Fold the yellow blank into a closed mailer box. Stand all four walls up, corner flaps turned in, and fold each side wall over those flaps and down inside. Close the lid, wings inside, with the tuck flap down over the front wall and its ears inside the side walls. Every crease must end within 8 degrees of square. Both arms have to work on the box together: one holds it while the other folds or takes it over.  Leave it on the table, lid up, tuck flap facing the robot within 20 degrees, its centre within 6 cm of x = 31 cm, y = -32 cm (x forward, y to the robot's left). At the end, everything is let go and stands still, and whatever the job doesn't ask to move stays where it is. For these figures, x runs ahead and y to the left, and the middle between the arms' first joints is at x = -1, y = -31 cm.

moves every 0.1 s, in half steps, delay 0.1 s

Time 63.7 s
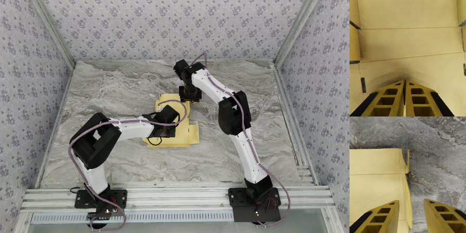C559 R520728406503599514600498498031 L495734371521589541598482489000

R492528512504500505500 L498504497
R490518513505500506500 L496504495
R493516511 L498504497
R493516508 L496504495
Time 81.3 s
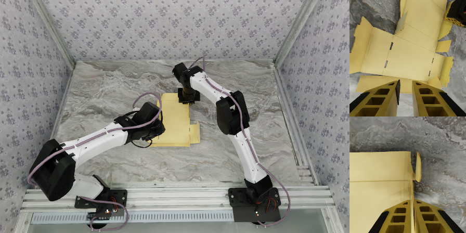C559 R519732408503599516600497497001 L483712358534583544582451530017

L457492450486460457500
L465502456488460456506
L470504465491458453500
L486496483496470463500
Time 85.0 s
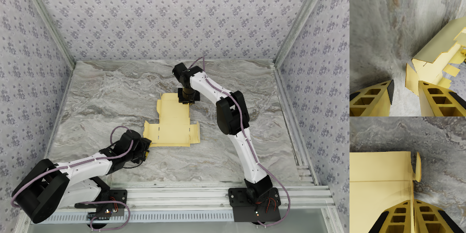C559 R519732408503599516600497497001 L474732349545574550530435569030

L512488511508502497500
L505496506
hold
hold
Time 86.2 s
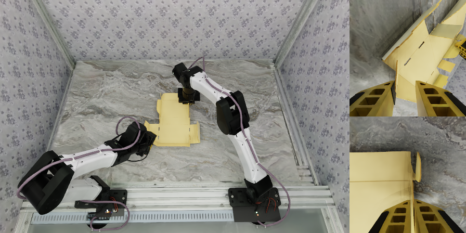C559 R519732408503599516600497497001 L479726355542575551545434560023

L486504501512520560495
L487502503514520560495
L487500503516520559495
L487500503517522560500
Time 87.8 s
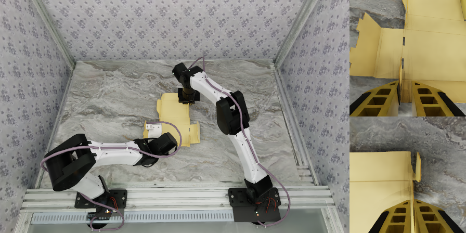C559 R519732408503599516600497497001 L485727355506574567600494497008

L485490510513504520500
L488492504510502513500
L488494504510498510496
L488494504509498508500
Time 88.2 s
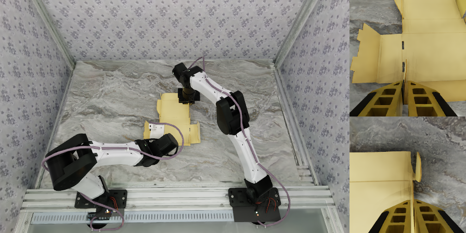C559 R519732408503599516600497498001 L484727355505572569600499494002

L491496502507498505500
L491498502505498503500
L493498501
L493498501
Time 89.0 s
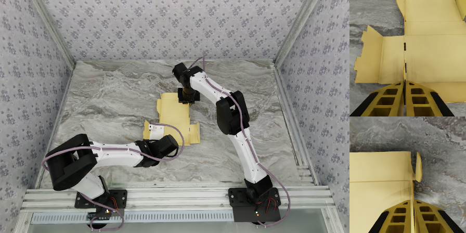C559 R519732408503599517600498497001 L483726356503570571600502494000

hold
L498502501491498502500
L498502504484498502500
L502502506474498503500
L503504508466498502500
L503506508458500502500
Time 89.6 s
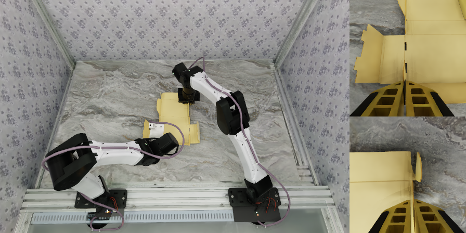C559 R519732408503599517600498496001 L483726357501573568600502496000

L505508506454502500500
L507508505450504501500
L507508505449504500500
L507508502446504499500
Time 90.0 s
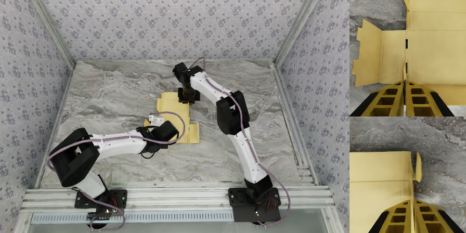C559 R519732409503599517600498495001 L482726359499585553600503497000

L508508501448504498500
L508506501448504498500
L507508499449504497500
L509506498452504497500
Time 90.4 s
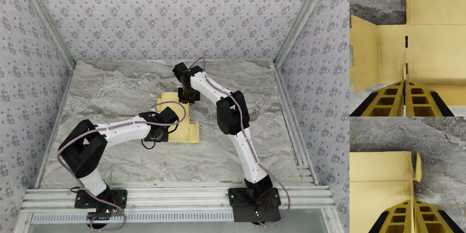C559 R519732409503599517600498495001 L482727361498594533600503497000

L508506497455504498500
L509504495459504497500
L508504494462504494500
L509502493471502495500
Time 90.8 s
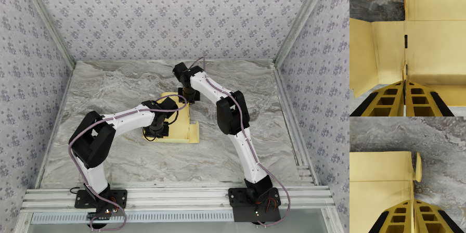C559 R519732409503599517600498496001 L483728362497599514600504496000

L508500491478502495500
L509498493485502494500
L508498494488500494500
L508498494489500496500
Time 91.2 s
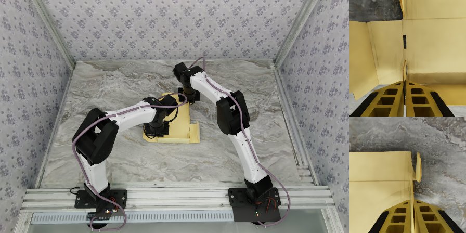C559 R519732409502599517600498497001 L483729362498599510600503494000

L506498495489498496500
L506498495491500495524
L503498495493500495524
L505498493495500497517
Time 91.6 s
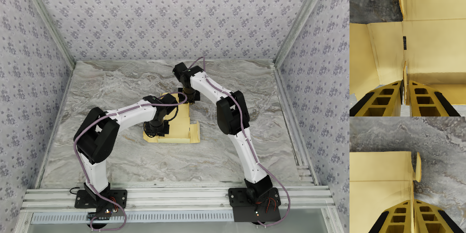C559 R519732409502599517600498498001 L483728363498600507600502495015

L504500489
L503500490
L501502492
L499494493
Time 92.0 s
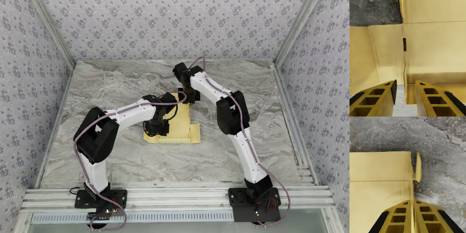C559 R519732409502599516600498498001 L484728363500600506600500495023

L499486493
L501450494
L501416494
L499424496
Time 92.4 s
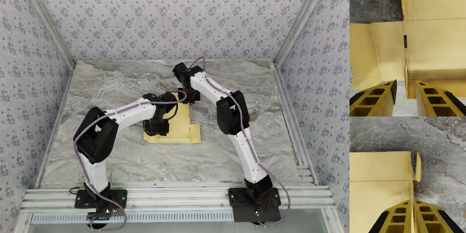C559 R519732409502599516600498498001 L484724363499600505600501495023

L494448489
L503462498515500493493
L521456514529502485493
L540466532544502475488
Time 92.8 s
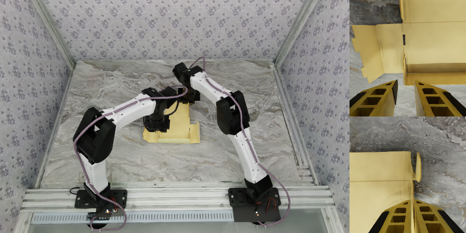C559 R519732409502599516600498497001 L484719363499600505600501495019

L553484545550504470492
L554510552555502469492
L552524559558500470500
L542506553551498475500
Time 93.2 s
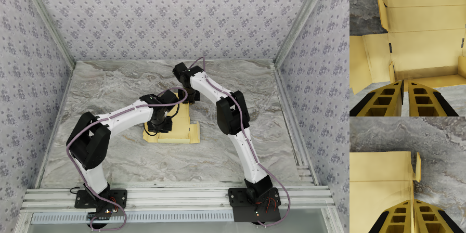C559 R519732408502599516600498497001 L489722364510598518599491491003

L539496553545498477500
L535488551539496479500
L525496541533496484500
L518498532527496489500
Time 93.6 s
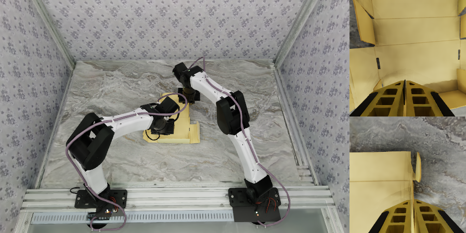C559 R519732408502599516600498497001 L493728368518594530598485488000

L516500526523496490500
L512504521519496492500
L508510517516496495500
L506512513515496496500
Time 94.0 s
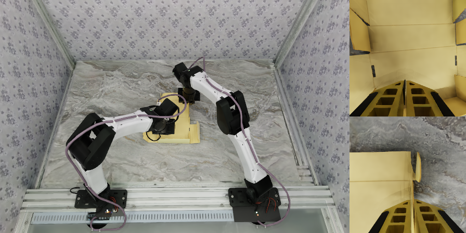C559 R519732408503599516600498497001 L494729370521592534598482488000

L506516513514496499500
L504520512513496500500
L502518512513496500500
L502512512512496498500
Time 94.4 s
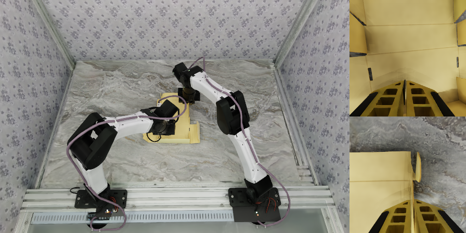C559 R519732408503599516600498497001 L495731370522591535598482488000

L502504512512496498500
L502502512512496498500
L502502512512496498500
L502502512512496498500
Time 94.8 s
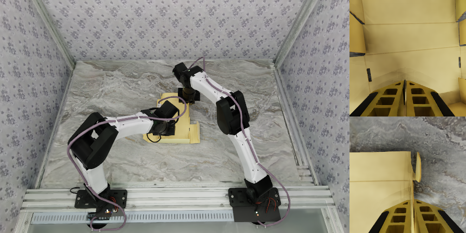C559 R519732408503599516600498497001 L495731370522591535598482488000

L500502510510496500500
L503498510507496499500
L503496508506498498500
L501498504
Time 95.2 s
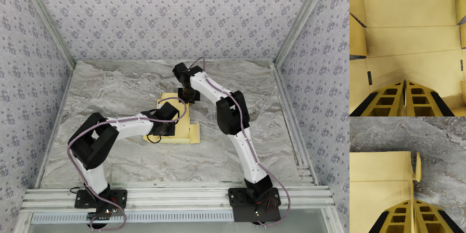C559 R519732408503599516600498497001 L495732371521590539598482488000

hold
hold
hold
hold
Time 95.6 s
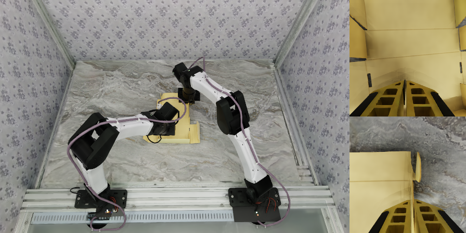C559 R519732408503599516600498497001 L495732372521589540598482488000

L500508500
L500518500
L502522499
L502524499
L503516500
L503508500
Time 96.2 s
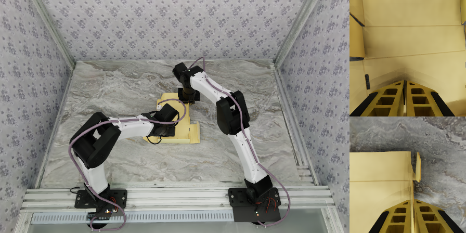C559 R519732408503599516600498497001 L495734372522589540598482488000

L500508500
L500508500
R500490500506500501499 L499508498
R500482500510502500500 L499508498
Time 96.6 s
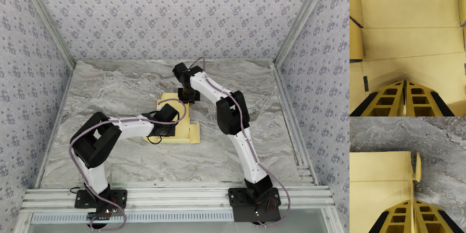C559 R519732408503599516600498497001 L495734372522589541598481488000

R499468496518502501499 L499508498
R498456494526502500500 L498508497
R496442495534500501500 L498508497
R490430503541498503499 L496508495
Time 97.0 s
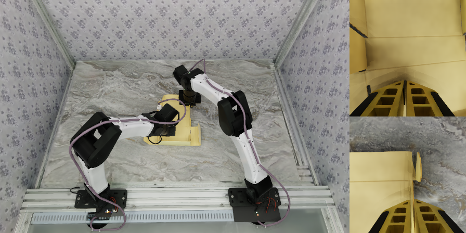C559 R520732405505598518600496496001 L496734372522588541597481488000

R487418506548498505499 L496508495
R486414501551498506499 L496508495
R483420495548498505499 L496508495
R485430494545498505499 L496508495
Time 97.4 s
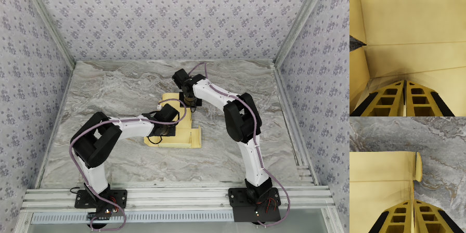C559 R521724401506593535600496495001 L496734372522588541597481488000

R484446500537498504499 L496506495
R484458500532498505499 L496506495
R484464502529496505499 L496506495
R484464500528496506499 L496506495
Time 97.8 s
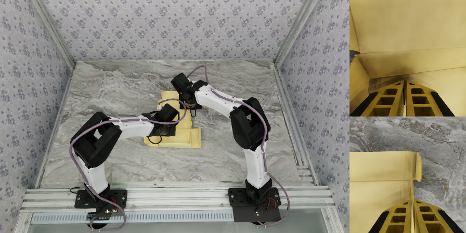C559 R521720398507589545600495494001 L496734372522588541597481488000

R484466500526496507499 L496506495
R485468497525496506499 L496506495
R485470494523496507499 L496506495
R484470492523496507499 L496506495
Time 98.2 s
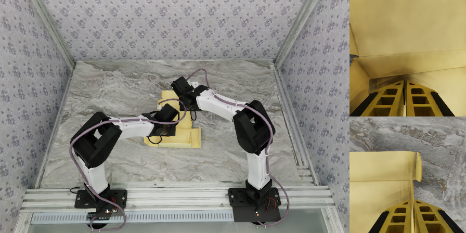C559 R520718396507585553600496494001 L496734372522588541597481488000

R485474497518496506499 L496506495
R484480500515496506499 L496506495
R485484504512496506499 L496506495
R487484503509496505499 L496506495
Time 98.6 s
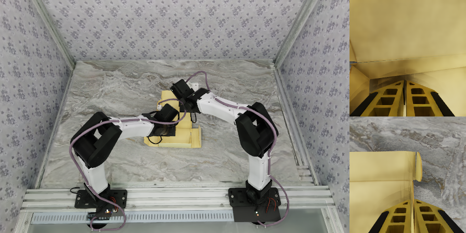C559 R520717395507583556600496494001 L496734372522588541597481488000

R487484503509496505499 L496506495
R487484503509496505500 L496506495
R487486503509496505499 L496506495
R487486506508496507499 L496506495
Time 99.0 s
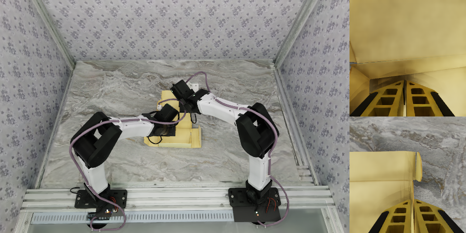C559 R520716395507582557600496494001 L496734372522588541597481488000

R488488507507496505499 L496506495
R488490507504498505499 L496506495
R488490507504498505500 L496506495
R491492507504500505499 L496506495
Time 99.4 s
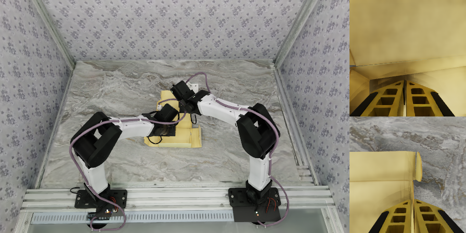C559 R520716395506581558600496495001 L496734373522588541597481488000

R491492507504500505499 L496506495
R492492506 L496506495
R492492506 L496506495
R495492507 L496506495
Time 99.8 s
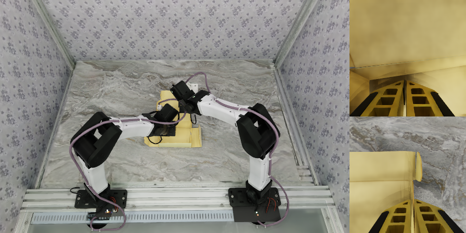C559 R520716395506581558600496496001 L496734373522588542597481488000

R495492507 L496506495
R495492507 L496506495
R495492507 L496506495
R495492507 L496506495
R495492507 L496506495
R495494507 L498506494
R495494507 L498506494
R495494507 L498506494
R497494505 L496506495
R495490504 L498506494
R496488501 L498506494
R496486498 L498506494
R496484495 L498506494
R495484491 L498506494
R496482485 L498506494
R498482481 L498506494
R500484477 L498506494
R502488480 L499506493
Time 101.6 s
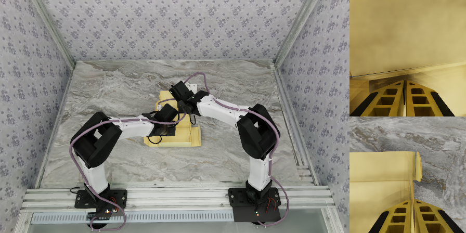C559 R518715394505581559600496497001 L495734373521588542598482488000

R506490485501504504499 L501506492
R506492488501506504499 L501506492
R507492489501506504499 L501506492
R507492489501506504499 L500506490496502501500
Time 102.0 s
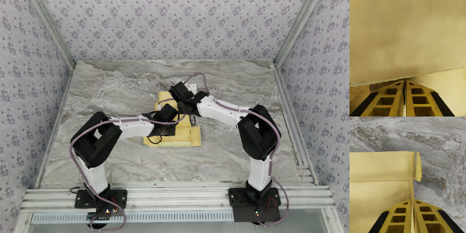C559 R518714393505581559600496498001 L495734373521588543598482489000

R507492489501506504499 L501506492496502501500
R507492492501506504499 L501506492494502499500
R506492498501506504499 L500506490494502499500
R506492501 L500506490494502499500
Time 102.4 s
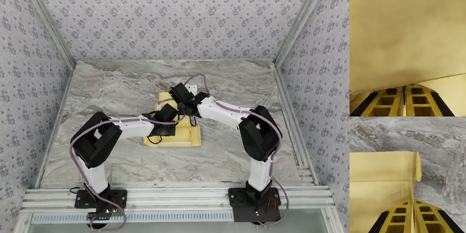C559 R518714392505581559600496497001 L495734373521588543598482489000

R504494502 L501506492494502499500
R502494503 L500508490493502501500
R502496503 L500508490493502501500
R502498503 L500508490494502502500
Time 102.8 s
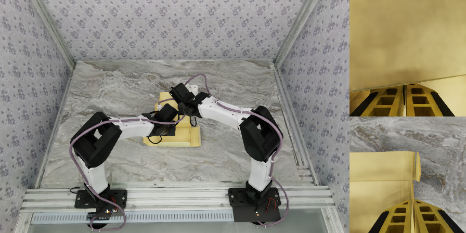C559 R518714391504581559600498496001 L495734373521588543598482489000

R501498504 L500508490494502502500
R501498504 L500508490493502501500
L500508490493502501500
L500508490493502501500
R502502503 L500508490493502501500
R505504503 L500508490493502501500
R505504503 L500508490493502501500
R505504503 L500508490493502501500
R505504503502498499523 L500508490493502501500
